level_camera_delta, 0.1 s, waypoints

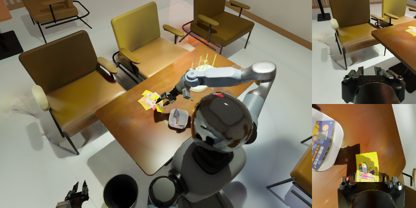R 37 999 762, -63 78 -3, -77 -62 -13, 59. L -338 929 245, -19 59 78, 97 -2 25, 31. Camera 1098, 1 79 61, 100 -1 0

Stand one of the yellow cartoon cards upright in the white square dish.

R499498501500501500494 L500500500500500500499
